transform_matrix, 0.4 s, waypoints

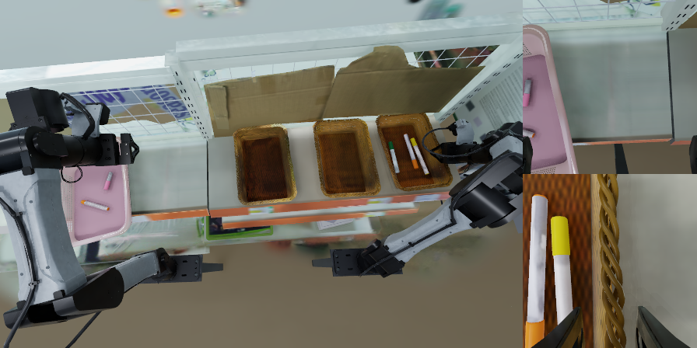R 348 -610 51, 47 14 -87, 7 -99 -12, 35. L 275 354 313, 44 1 -90, 1 -100 0, 98. Camera 1 -6 846, 35 1 -94, -4 -100 -3
right matrix: 0.880 0.071 0.469 0.348 0.007 -0.991 0.137 -0.610 0.475 -0.117 -0.872 0.051; gripper: 0.035
left matrix: 0.897 0.009 0.441 0.275 0.007 -1.000 0.006 0.354 0.441 -0.002 -0.897 0.313; gripper: 0.098

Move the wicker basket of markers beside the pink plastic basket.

right matrix: 0.882 0.068 0.466 0.349 -0.001 -0.989 0.145 -0.609 0.471 -0.128 -0.873 0.047; gripper: 0.034
left matrix: 0.897 0.009 0.442 0.275 0.007 -1.000 0.006 0.354 0.442 -0.002 -0.897 0.313
